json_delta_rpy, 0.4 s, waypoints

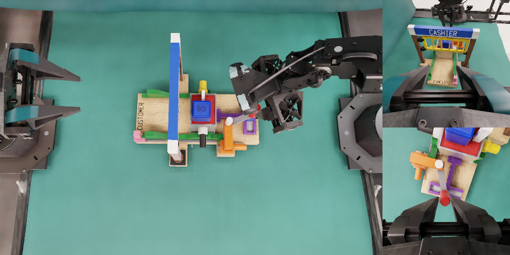R 39 -136 116, -7 24 -97, 97 25 -1, 19. L 25 217 248, 8 -93 -36, -100 -8 0, 49. Camera -130 10 673, 22 0 -98, 0 -100 0

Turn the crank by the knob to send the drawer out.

{"right": {"position": {"x": 32.4, "y": 33.5, "z": 0.9}, "rotation": {"roll": 0.5, "pitch": -0.1, "yaw": -0.7}, "grip": 0.00}, "left": {"position": {"x": 0.0, "y": -0.1, "z": 0.2}, "rotation": {"roll": 0.0, "pitch": -0.1, "yaw": 0.0}, "grip": 0.78}}
